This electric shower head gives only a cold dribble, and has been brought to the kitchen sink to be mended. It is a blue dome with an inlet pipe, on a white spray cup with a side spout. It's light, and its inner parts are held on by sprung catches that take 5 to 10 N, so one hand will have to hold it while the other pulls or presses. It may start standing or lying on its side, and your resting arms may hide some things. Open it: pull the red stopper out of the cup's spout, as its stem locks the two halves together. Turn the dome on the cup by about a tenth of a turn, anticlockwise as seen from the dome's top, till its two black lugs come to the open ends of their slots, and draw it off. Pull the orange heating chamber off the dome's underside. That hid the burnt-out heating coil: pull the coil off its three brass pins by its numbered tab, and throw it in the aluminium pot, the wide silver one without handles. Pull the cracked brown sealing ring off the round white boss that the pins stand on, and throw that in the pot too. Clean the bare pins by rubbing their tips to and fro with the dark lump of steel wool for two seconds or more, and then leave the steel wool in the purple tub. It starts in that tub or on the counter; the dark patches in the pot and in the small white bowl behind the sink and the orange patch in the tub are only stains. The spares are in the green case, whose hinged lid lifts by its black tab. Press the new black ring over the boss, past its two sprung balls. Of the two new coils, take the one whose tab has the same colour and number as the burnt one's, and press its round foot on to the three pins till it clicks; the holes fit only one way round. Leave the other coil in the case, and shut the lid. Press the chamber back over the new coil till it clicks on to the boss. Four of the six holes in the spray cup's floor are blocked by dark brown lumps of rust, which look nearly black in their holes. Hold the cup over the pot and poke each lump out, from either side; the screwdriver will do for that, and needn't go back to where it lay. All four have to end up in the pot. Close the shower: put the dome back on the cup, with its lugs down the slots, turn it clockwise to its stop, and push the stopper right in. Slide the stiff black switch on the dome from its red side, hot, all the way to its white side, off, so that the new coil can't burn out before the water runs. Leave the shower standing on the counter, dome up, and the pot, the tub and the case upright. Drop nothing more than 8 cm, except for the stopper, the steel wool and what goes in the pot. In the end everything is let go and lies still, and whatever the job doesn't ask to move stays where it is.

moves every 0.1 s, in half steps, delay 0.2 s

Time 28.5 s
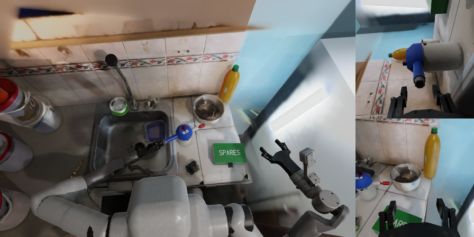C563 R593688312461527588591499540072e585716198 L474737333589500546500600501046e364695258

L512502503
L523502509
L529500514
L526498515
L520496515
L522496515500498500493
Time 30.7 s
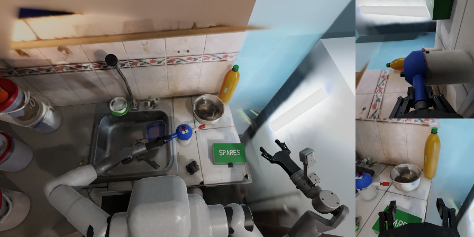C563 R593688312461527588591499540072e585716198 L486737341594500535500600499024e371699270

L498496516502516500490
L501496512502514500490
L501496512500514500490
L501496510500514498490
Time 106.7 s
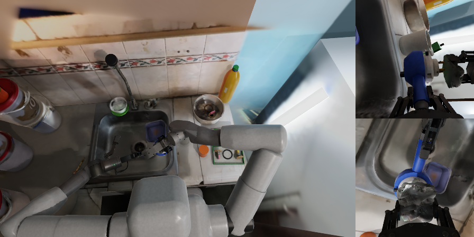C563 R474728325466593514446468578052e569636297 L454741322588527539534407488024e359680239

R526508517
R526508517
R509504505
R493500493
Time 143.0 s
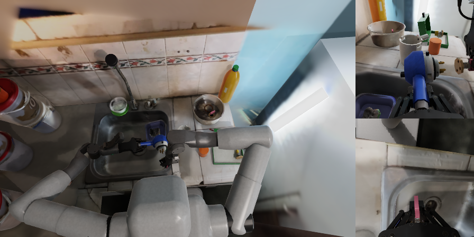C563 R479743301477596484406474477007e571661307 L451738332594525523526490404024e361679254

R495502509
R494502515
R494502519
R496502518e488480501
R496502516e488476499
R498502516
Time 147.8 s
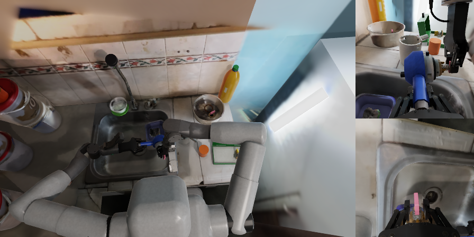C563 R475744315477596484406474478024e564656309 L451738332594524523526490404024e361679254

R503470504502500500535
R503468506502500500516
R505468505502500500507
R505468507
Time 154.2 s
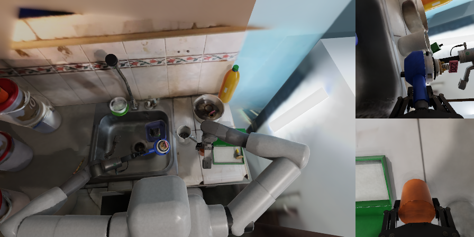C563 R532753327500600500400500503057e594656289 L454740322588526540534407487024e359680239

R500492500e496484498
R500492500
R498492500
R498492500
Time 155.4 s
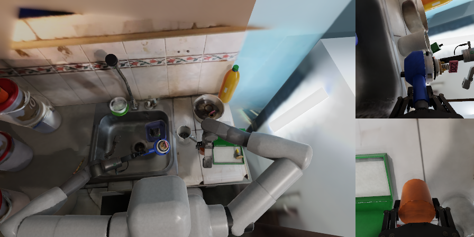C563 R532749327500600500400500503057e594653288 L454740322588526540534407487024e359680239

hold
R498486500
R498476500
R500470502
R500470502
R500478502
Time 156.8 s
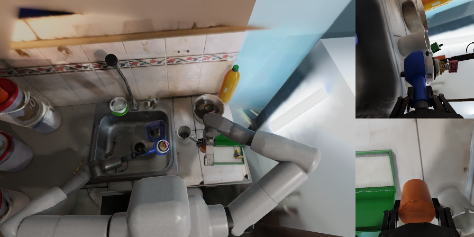C563 R532737327500600500400500502057e593646285 L454740322588526540534407487024e359680239

hold
R442460515510486513490e485484504
R314374522528456538490e454448511
R223304489538432553490e426420511
R324368477526454531490e449446504
R397420465514470516490e468466498
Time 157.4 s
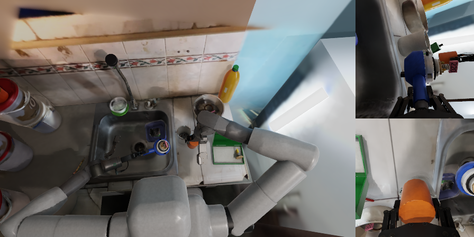C563 R507721328481598509403483482057e589641285 L454740322588526540534407487024e359680239

R448464478505484509490e482482500
R475482489503494504490
hold
hold
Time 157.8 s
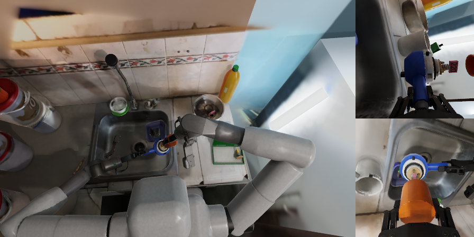C563 R486705323466593513412474461057e582633286 L454740322588526540534407487024e359680239

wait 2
R496512502
R492522503
R490530503
R490532501
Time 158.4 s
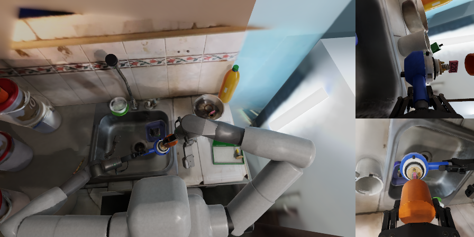C563 R486706324466593514411474462057e581633286 L454740322588526540534407487024e359680239

R490532501
R490530501
R490530501
R492524499
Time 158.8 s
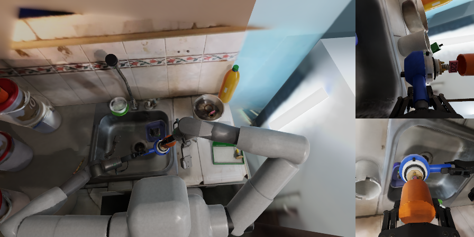C563 R484711325466593514411474462057e580634289 L454740322588526540534407487024e359680239

R494522499
R494520501
R494522499
R494520499
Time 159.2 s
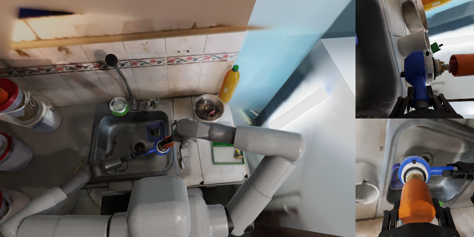C563 R483716325466593514411474462057e578636291 L454740322588526540534407487024e359680239

R494518499
R494516499
R496514500
R496514500
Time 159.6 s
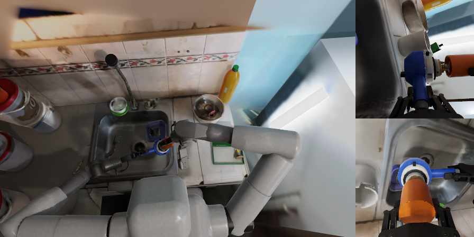C563 R481719325466593514411474462057e577637293 L454740322588526540533407487024e359680239

R496512502
R496512500
R496510500
R496510500
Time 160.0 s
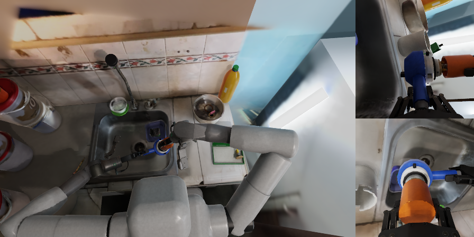C563 R481721326466593514411474462057e576637294 L454740322588526540533407487024e359680239

R496510500
R498508500
R498508502
R496508502
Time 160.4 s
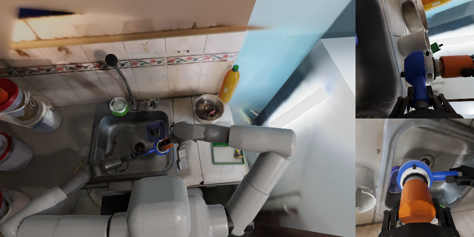C563 R480723326466593514411474462057e575638295 L454740322588526540533407487024e359680239

R496508500
R498508500
R498510502
R496510500
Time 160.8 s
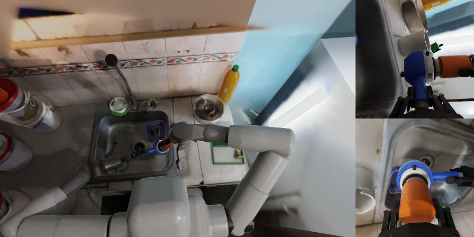C563 R480724326466593514411474462057e575638295 L454740322588526540533407487024e359680239

R496508500
R498506500
R500504500
hold
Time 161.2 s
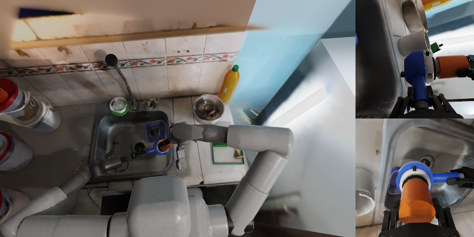C563 R479725326466593514411474462057e574639296 L454740322588526540533407487024e359680239

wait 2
R498504500
R498506502
R498506502
R498506502
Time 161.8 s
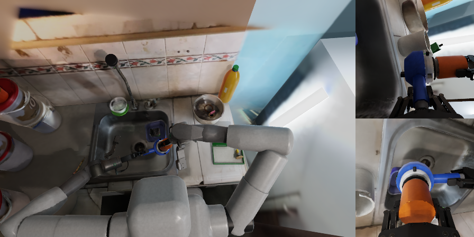C563 R479726326466593514411474462057e574639296 L454740322588526540533407487024e359680239

R498508502
R498510502
R498510500
R498510500 L502496498
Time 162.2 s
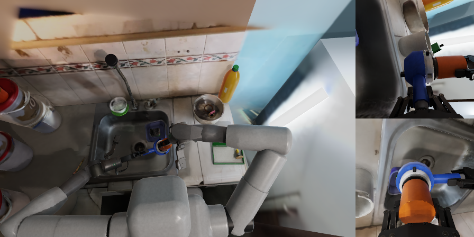C563 R479726326466593514412474461057e573639297 L454740323588526540534407487024e359680239

R498506500
R498504500
hold
hold
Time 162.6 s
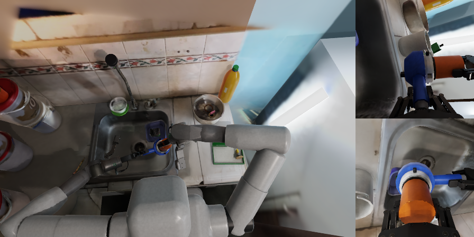C563 R478728327466593514411474462057e573640297 L454740322588526540534407487024e359680239

hold
R500502498500500500516
R500502498500500500516
R500502500500500500513
L494506503
L494506501
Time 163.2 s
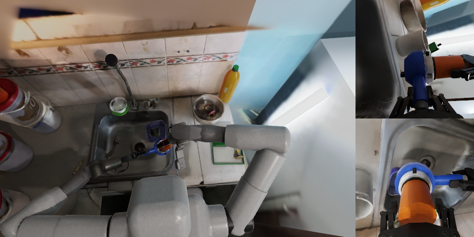C563 R478728327466593514411474462069e573640297 L455739322588525540532406486024e359680239

L496504502
L498504502
R504490498
R508478497
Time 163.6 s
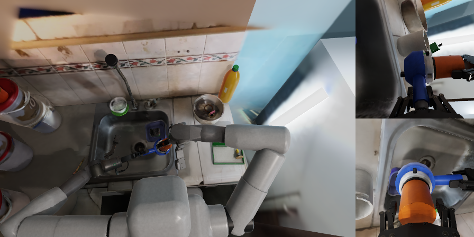C563 R478728327466593514411474462070e573640297 L454740322588525540533407486024e359680239

R510470497
R508468497
R510468497
R508472499
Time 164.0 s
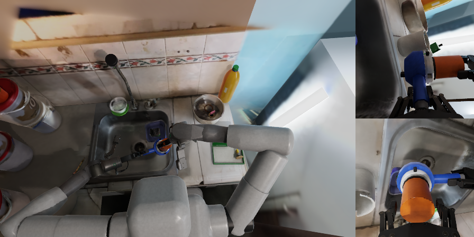C563 R480724326467593513411474462070e574638295 L454740322588526540533407486024e359680239

R504472500
R502468500
R502466502
R502464504
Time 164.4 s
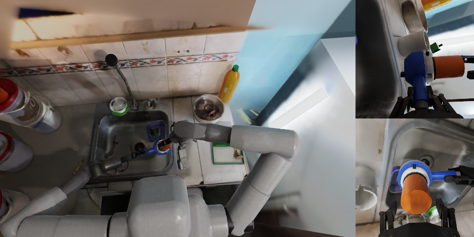C563 R481719325467593513411474461070e576637293 L454740322588526540533407486024e359680239

R502466502
R502470502
R502482502
R500492504
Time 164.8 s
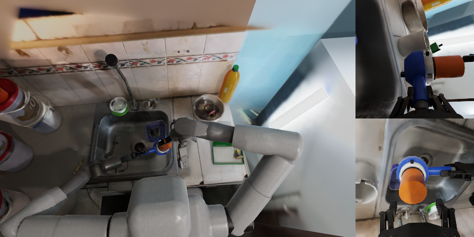C563 R482714325467593513411474461070e577635291 L454740322588526540533407486024e359680239

R500496502
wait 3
R498498500e502502500
R494498497498500504500e503508504
R487498494495500507500e507518509
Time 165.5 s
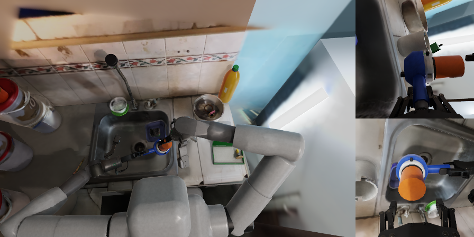C563 R482712325467593514411474461070e577634291 L454740322588526540533407486024e359680239

R479498491493502511500e508526515
R473496491492502513500e510534519
R469494490490502517500e513544522
R467492490487504521500e517552522
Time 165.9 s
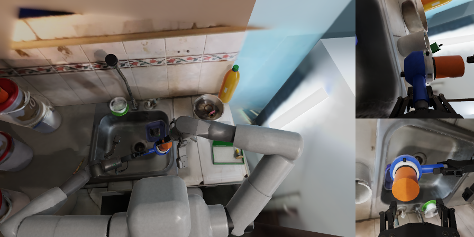C563 R478711324461592511413468463070e578638292 L454740322588526540533407486024e359680239

R469490492485508522500e519560522
R470486494485510522500e522568521
R474482499483512524500e522574517
R479480506481516528500e527580511
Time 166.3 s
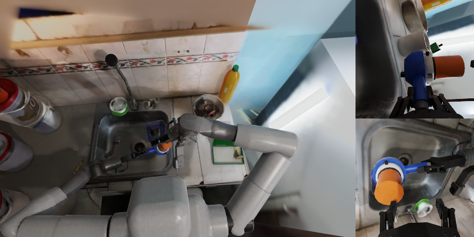C563 R472709322449586505417453469070e582648296 L454740322588526540533407486024e359680239

R488478515481520528500e530584504
R499480522479522528500e531588498
R511482529477526527500e531588490
R525488541475530525500e533588480
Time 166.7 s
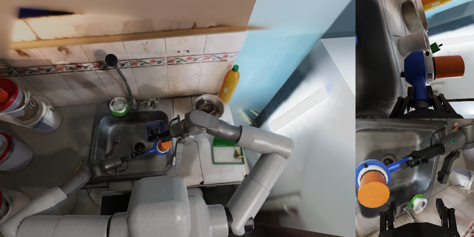C563 R468704324434575503425435486070e587664298 L454740322588526540533407486024e359680239

R540494549475532523500e534586470
R554502555475536521500e535584462
R567512558474538519500e536578452
R582522558474540517500e535570444
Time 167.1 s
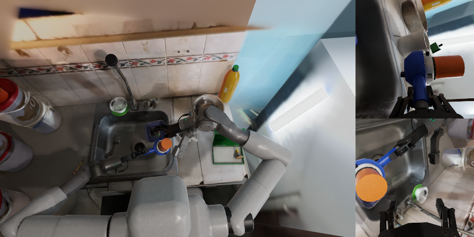C563 R474701333423563507438423512070e594681294 L454740322588526540533407486024e359680239

R596532558472542513500e536562436
R607542551473542509500e534552432
R615548546473544505500e533542427
R620554537473544503500e531530425
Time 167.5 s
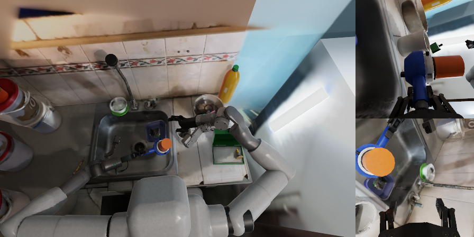C563 R491704345420557519454422542070e600694283 L454740322588526540533407486024e359680239

R624556527476542499500e529520425
R627560515476540495500e527510429
R624556507477538493500e524498432
R621552498477534491500e524488438
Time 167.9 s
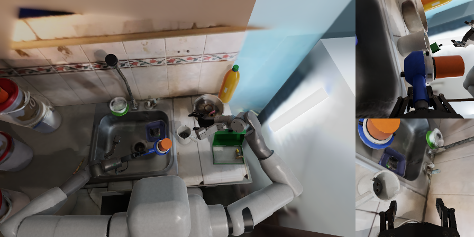C563 R516714352427561532472431566070e607699269 L454740322588526540533407486024e359680239

R616546492477532489500e521482444
R608542489479530487500e518478450
R599536484481528488500e515472456
R587530480484524486500e514470463
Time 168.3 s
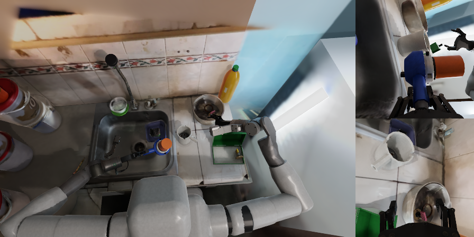C563 R540723352440570539485443581070e611697257 L454740322588526540533407486024e359680239

R577526479484520486500e512468471
R567520480484518486500e509466479
R558514483485516488500e508466483
R548510484489512489500e506470487
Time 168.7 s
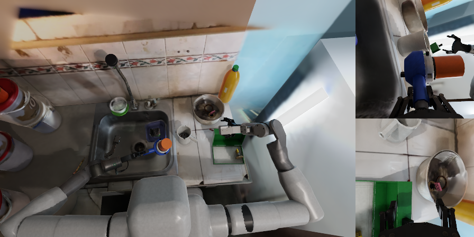C563 R557728349454580539495454589070e614691249 L454740322588526540533407486024e359680239

R538510484489510489500e505474491
R530510485489510491500e502474496
R524506489491508491500e502478498
R517506490493504493500e502482500
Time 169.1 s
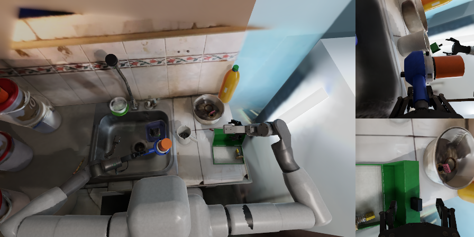C563 R566729346464586536499461592070e615685247 L454740322588526540533407486024e359680239

R513504493495504495500e502486500
R509504495496504498500e500490500
R506502497e500494500
R502502496e500498500
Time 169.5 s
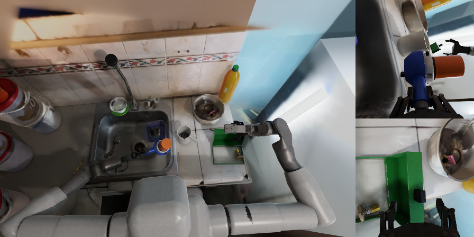C563 R569730344468589534501465594070e615682247 L454740322588526540533407486024e359680239

hold
hold
hold
hold
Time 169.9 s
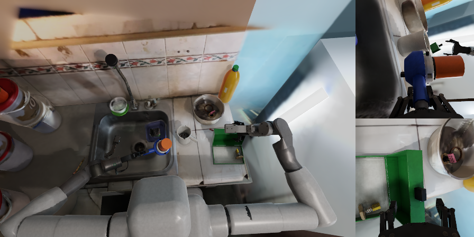C563 R570730344469589534502465594070e615681247 L454740322588526540533407486024e359680239

R498508502498500498471 L506496497514504504490
R495516505498500498472 L511492493529510508490
R493524507500498500481 L517488490533512508490
R493528507 L517490492533512510490
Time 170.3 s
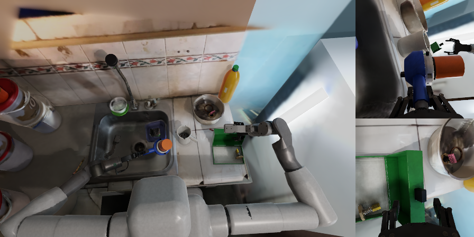C563 R569730345469589533501465594054e615680247 L454740322588525540536409479024e359680239

R493528507 L519490490533512510490
R493528507 L517492490533512510490
R497514492498500502494 L515494490527510507490
R501500476500498504494 L513498492524508505490
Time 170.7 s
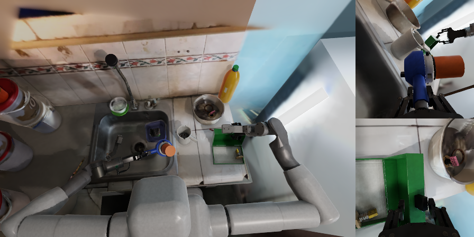C563 R568735346469589534501465594043e615678248 L457738321590522538540421454024e359680239

R497490471501498506500 L513498492524508505490
R495488473501498508493 L513498492521508507490
R497488473503498508494 L513496493521508507490
R499488474503498508500 L513496493524508505490
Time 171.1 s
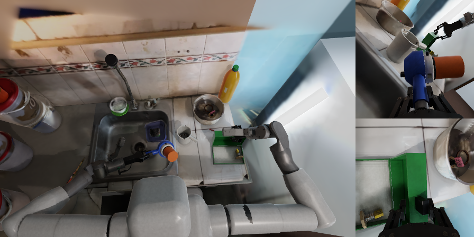C563 R568736342466588533501466594037e615684245 L460738319591520537540433438024e359680241

R497490473505496509490e494524465 L513498493524508505490
R497494473507496509490e495518459 L511500493522508505490
R500500470505498509494 L511498493522506505490
R500500470509498509490 L511500495523506507490
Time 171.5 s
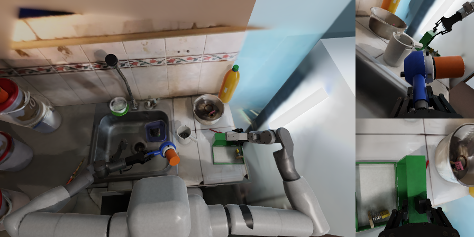C563 R567733337460585535500462593030e614692238 L462737318592518535539447425024e359680242

R500502470511496509493 L511498493523506507490
R500502470513496512500e485516444 L511498493522506505490
R499504472513496510500e485502440 L513498493522506505490
R504512466511496507500 L513500493524506505490
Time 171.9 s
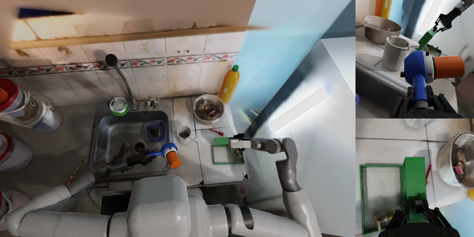C563 R567733331454579539501456590020e610699229 L464737317593517533537462415024e359681243

R502512468513496510500 L511498495524506505490
R502506484507498505500e490490463 L506500497512504503490
R500506484509498505500e493480461 L506500499514502504490
R499512476515496506500 L508500497522504505490
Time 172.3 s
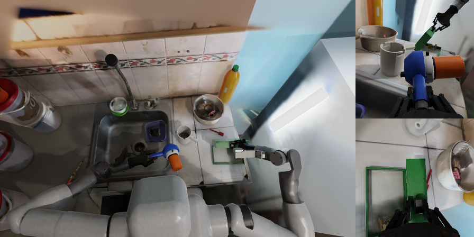C563 R567734326448572545501448585020e606702218 L466737316594515531534478409024e359681245

R502516470517496508500 L511498493522506505490
R501516472517496506500 L511498493522506505490
R501518474518498504500e468500448 L511498495524504503490
R499518474518500504500e466498450 L511500495524504503490
